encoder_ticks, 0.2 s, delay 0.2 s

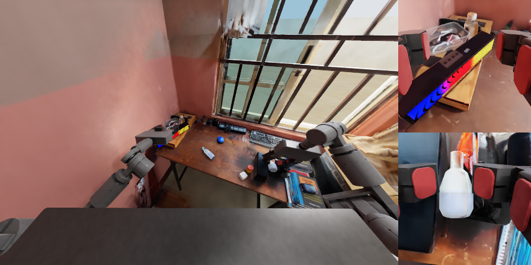R joints 138 -60 61 85 38 -103 -142, 582 -547 72, 25 -4 -97, -28 -96 -4, 14. L joints -99 -93 136 -110 36 68 -44, 795 238 235, 90 -9 -43, -10 -100 1, 106. Torso joints 582. Base. Head 0 43. Camera 134 -1 796, 73 0 -68, 0 -100 0
3618,1362,2745,3015,2484,872,429,14,916,992,3601,798,2463,2824,1547,106,582,0,0,2048,2048,2537

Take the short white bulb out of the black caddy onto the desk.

3620,1366,2746,3014,2485,868,424,6,916,992,3601,798,2463,2824,1547,106,582,0,0,2048,2048,2536
